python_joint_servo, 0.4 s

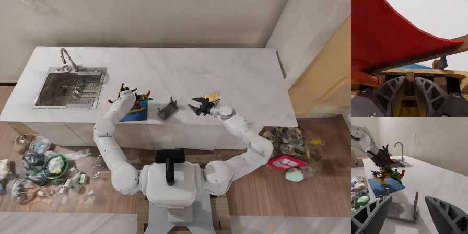R joints -18 -27 0 -86 75 -10 30, 546 -131 233, 53 82 -21, 84 -54 1, 49. L joints -4 -55 25 -54 -132 27 32, 670 318 107, 56 14 -82, 25 -97 0, 12. Camera -182 -29 1351, 48 1 -88, -2 -100 -2
right.servo_j([-0.310, -0.464, 0.006, -1.502, 1.302, -0.176, 0.525])
right.gripper.move(0.049)
left.servo_j([-0.062, -0.953, 0.437, -0.934, -2.311, 0.465, 0.564])
left.gripper.move(0.012)

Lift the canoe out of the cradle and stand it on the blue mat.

left.servo_j([-0.024, -0.967, 0.472, -0.801, -2.226, 0.508, 0.387])
left.gripper.move(0.000)
